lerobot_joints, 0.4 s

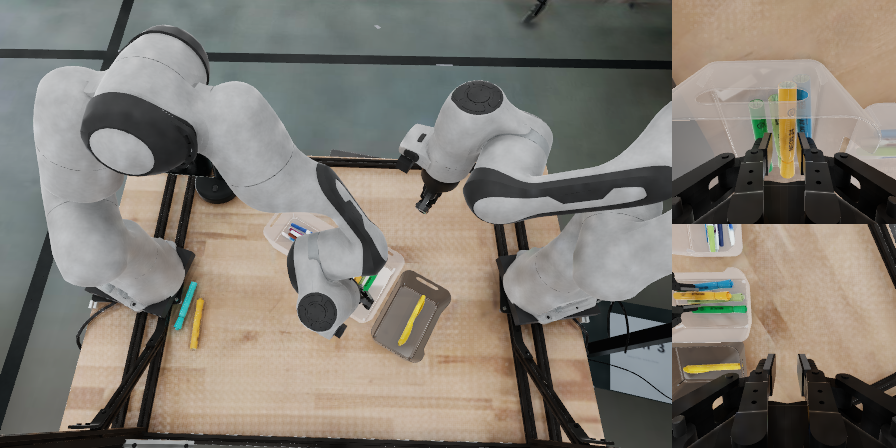R joints -35 -35 5 -166 4 130 -38, 119 -170 251, 0 0 -100, 85 -52 0, 21. L joints 42 26 -31 -137 85 142 -3, -12 -22 53, 41 -24 -88, 52 85 1, 23. Camera -305 37 1043, 42 -1 -91, 2 -100 2
{"right_j1.pos": -34.8, "right_j2.pos": -35.4, "right_j3.pos": 5.0, "right_j4.pos": -165.8, "right_j5.pos": 3.8, "right_j6.pos": 130.4, "right_j7.pos": -38.5, "right_grip.pos": 24, "left_j1.pos": 41.8, "left_j2.pos": 26.3, "left_j3.pos": -30.7, "left_j4.pos": -137.1, "left_j5.pos": 85.0, "left_j6.pos": 142.3, "left_j7.pos": -2.8, "left_grip.pos": 27}

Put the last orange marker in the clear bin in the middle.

{"right_j1.pos": -34.8, "right_j2.pos": -35.4, "right_j3.pos": 5.0, "right_j4.pos": -165.8, "right_j5.pos": 3.8, "right_j6.pos": 130.4, "right_j7.pos": -38.4, "right_grip.pos": 25, "left_j1.pos": 40.6, "left_j2.pos": 27.0, "left_j3.pos": -30.1, "left_j4.pos": -136.0, "left_j5.pos": 87.3, "left_j6.pos": 141.4, "left_j7.pos": -4.4, "left_grip.pos": 33}
